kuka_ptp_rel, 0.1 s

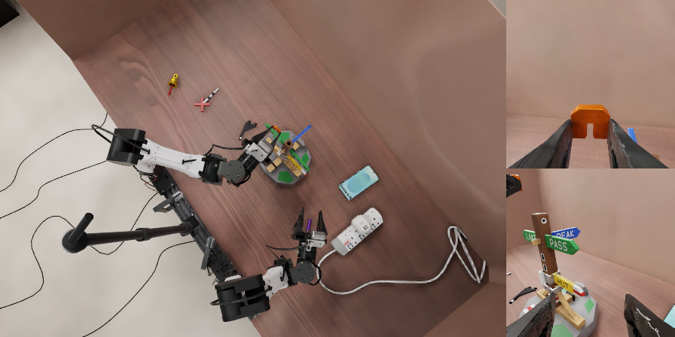R joints -20 90 24 75 -67 12, 350 -210 219, 68 73 5, 73 -68 -8, 50. L joints -49 89 57 32 -61 7, 388 50 328, 97 24 0, 23 -97 -11, 27. Camera 181 -132 1406, 8 12 -99, 81 -58 0

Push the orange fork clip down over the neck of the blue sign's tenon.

R: GRIP(49.8)
L: PTP_REL {A1 -0.89, A2 0.51, A3 -0.67, A4 1.39, A5 -0.02, A6 -1.13}
L: GRIP(16.5)
